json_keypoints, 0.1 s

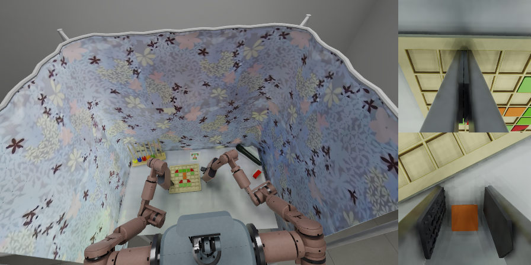R 517 -43 16, 17 35 -92, 90 -45 -1, 34. L 476 190 21, 1 -21 -98, 100 0 1, 0. Camera -78 10 1220, 64 -4 -77, -9 -100 -3
{"right": {"points": [496.3, -85.7, 126.5, 492.3, -31.3, 16.2, 540.9, -55.4, 15.9]}, "left": {"points": [474.5, 215.8, 138.6, 485.6, 190.1, 21.5, 465.6, 190.1, 21.3]}}

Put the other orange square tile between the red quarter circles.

{"right": {"points": [496.3, -85.4, 126.3, 493.7, -31.9, 15.9, 539.6, -54.8, 15.6]}, "left": {"points": [474.4, 216.0, 138.7, 485.4, 190.4, 21.5, 465.4, 190.3, 21.4]}}
